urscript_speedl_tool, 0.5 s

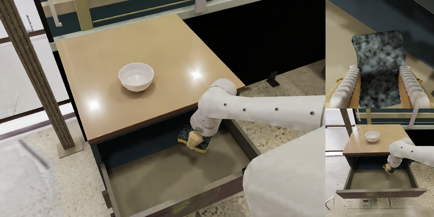R 115 820 592, -16 97 17, 57 -5 82, 59. Camera 939, 0 74 67, 100 0 0

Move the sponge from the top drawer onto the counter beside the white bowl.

speedl(in_tool([0.013, -0.038, -0.056, 0.00, 0.00, 0.00]), a=5)
rq_move(225)
